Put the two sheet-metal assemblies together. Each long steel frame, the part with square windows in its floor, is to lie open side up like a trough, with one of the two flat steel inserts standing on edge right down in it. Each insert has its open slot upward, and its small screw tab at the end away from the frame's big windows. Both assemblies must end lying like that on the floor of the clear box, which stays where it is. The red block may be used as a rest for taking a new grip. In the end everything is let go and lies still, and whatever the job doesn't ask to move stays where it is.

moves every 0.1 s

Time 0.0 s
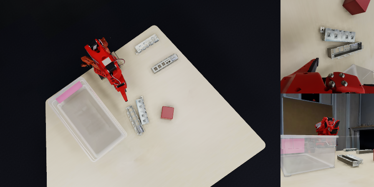C580 R488841310530585457472551581112

R501501497504507498460
R501502494509513497460
R500504495512515498460
R500504495511515498463
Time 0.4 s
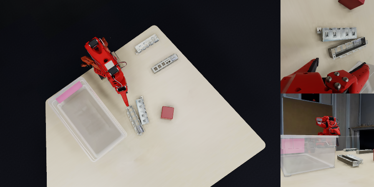C580 R489843309527588462488542590065

R500504494510516498475
R501503494510516498487
R501503494510516498500
R501503494509516498500
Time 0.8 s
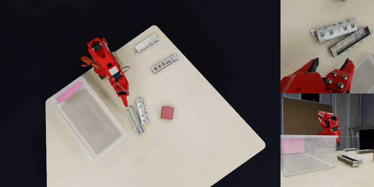C580 R489844306522592469510530595047

R501503494509516499500
R501503493509517499500
R501503494509517499500
R500503495509517500500
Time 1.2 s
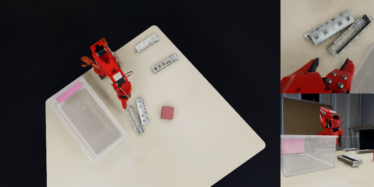C580 R490845304517595476533518593047

R500503495508517500500
R500504495508517501500
R500504496509517501500
R500503496508517501500
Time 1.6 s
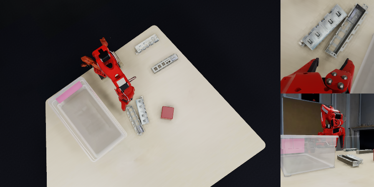C580 R490847302512598482554508583047

R501503495508517502500
R501503495508517502500
R500503496507517502500
R500503496507518502500
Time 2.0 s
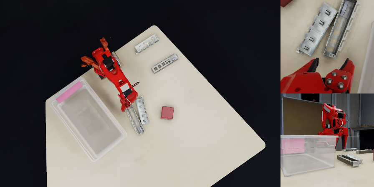C580 R491848300507599490573502568047

R501503496507518503500
R501503496507518503500
R501502496507517503500
R500502496506517504500
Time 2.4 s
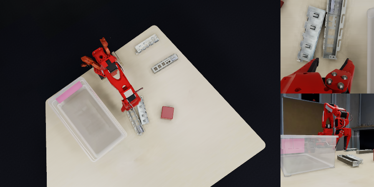C580 R492849299502600497588499548047

R500502497504510502500
R499501499502504501500
hold
hold
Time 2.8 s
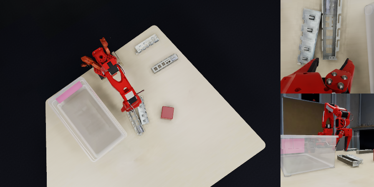C580 R492849298501600499590500543047

hold
hold
hold
hold
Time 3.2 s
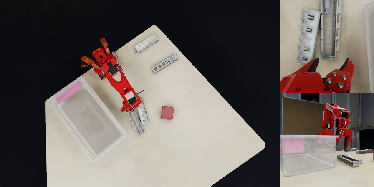C580 R492849298501600500590500543047

hold
R500513500
R500523501
R499519502
R497511503501499501500
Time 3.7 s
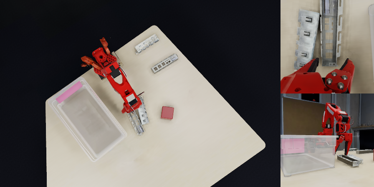C580 R492855297501600499591499542047

R496509501
R495507502
R496505502
R498503502501498500462
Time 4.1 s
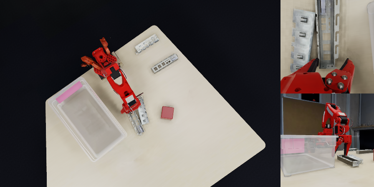C580 R491856297501600499591499540041

R499502502501497500462
R499502502501498500473
R499502502501498500480
R498502502501498500480
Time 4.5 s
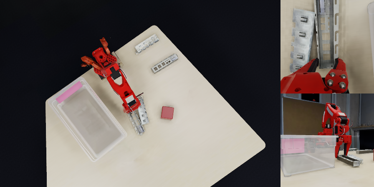C580 R491857297501600499591499541030

R499501502500499500480
R500486500
R500471499499499500490
R501477498
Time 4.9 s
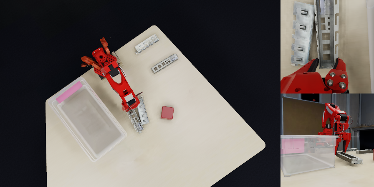C580 R490853299499600502591500542030

R503489495496500498490
R502496496
R502496496
R502496496
R503496497
R502496497
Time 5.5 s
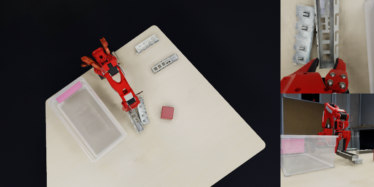C580 R490851298500600501591500542030

R502497498
R501499498
hold
hold
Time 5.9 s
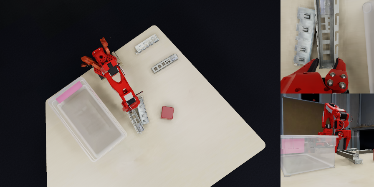C580 R490851298500600500591500542030

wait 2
R499477500499500499490
R498455500498500499490
R494446493495500497490
R488448491495500498490
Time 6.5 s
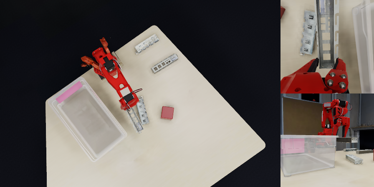C580 R489834297501600499590500543030

R478465487496502499490
R472481485498502500490
R469488486500503501490
R468494488
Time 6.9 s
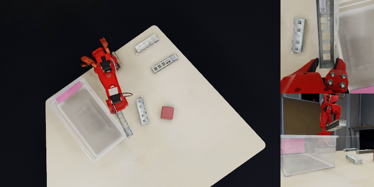C580 R478824291502600493591501542030

R464499491500503501490
R463501492500503501490
R478501495
R479506498501502501490
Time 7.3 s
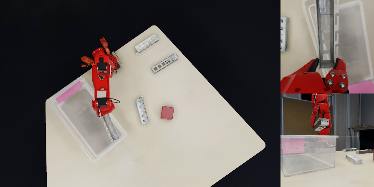C580 R467824289501600492592502539030

R471510499
R464514500502503501490
R479511502502502500490
R486519503503502500490
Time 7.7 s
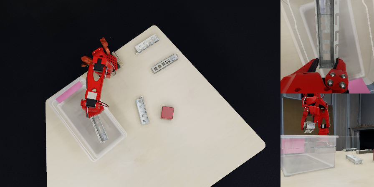C580 R455827288499600491593504537030

R486530503504500500490
R483534505505501499490
R490537504505501499490
R496539503505501499490
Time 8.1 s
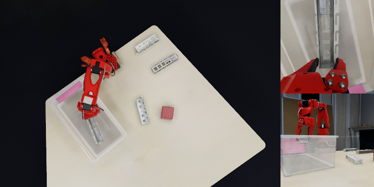C580 R450840287499600494593503537030

R499540504506500498490
R499525504504500499490
R500524505504500499490
R500532503
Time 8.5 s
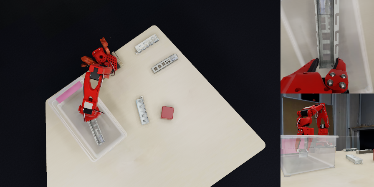C580 R450851287500600496593502537030

R500526505503500499490
R501514507503500499490
R500507504
R500506504
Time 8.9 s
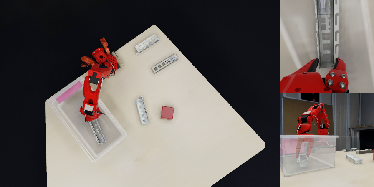C580 R450856288500600497593501537030

R500505504502500499517
R500504503502500499517
R501504504502500499514
R501504504
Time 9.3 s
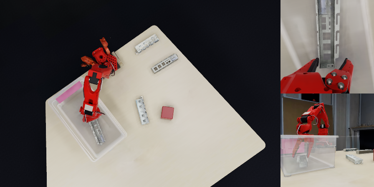C580 R450856288500600498593501537045

R500503504
R500503503
R500502501
R503499502
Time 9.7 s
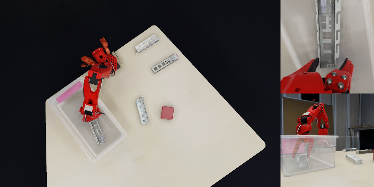C580 R450857288500600499593500537045

R506496500499500500500
R505477500
R503459499
R505447502496499501500
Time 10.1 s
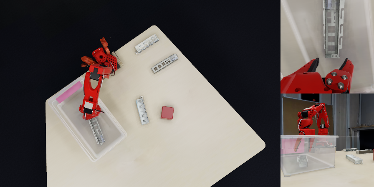C580 R451847291501600502593498538045

R509443506493498502500
R518446508493494501500
R525450507494490501500
R517470502496493501500
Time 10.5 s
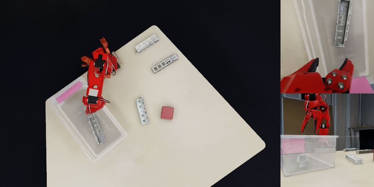C580 R457829294500600498589500546045

R506489498496499500500
R502497499
R501498500
R501498500
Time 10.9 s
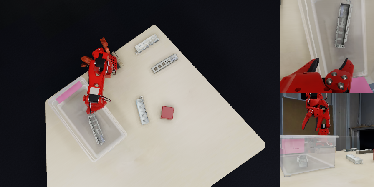C580 R459827294500600496588502547045

R502498500
R501498500
hold
hold
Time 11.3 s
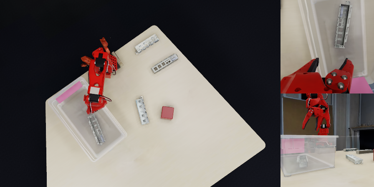C580 R459826293500600495588502547045

hold
R512503509501494500500
R524506518501488500500
R520505515501490500500
R520504506500488500500
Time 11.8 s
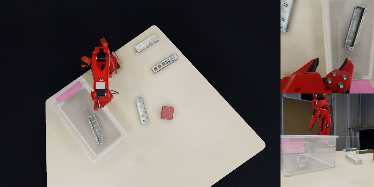C580 R466827298501600495581502558045

R526505503501483500500
R531507504502481500500
R530507505502481501500
R529507508503481501500
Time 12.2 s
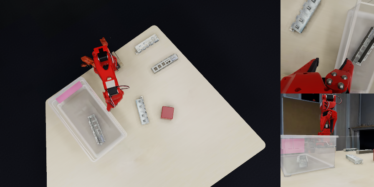C580 R478828299502600494564503577045

R529507509502481501500
R529507512502480501500
R528507514502480501500
R526507516502481501500
